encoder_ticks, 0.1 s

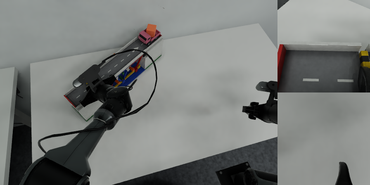R joints -26 63 -32 2 40 -3, 206 -395 126, 37 -17 -91, -42 -91 0, 44. L joints -39 114 -80 63 57 -108, 449 144 131, 67 41 -61, 52 -85 0, 7. Camera 98 54 740, 41 -11 -90, -26 -97 0
1752,2762,1688,2075,2499,2014,44,1602,3347,1136,2766,2697,824,7

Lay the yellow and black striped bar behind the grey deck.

1752,2762,1688,2075,2499,2014,44,1602,3346,1137,2766,2695,823,0
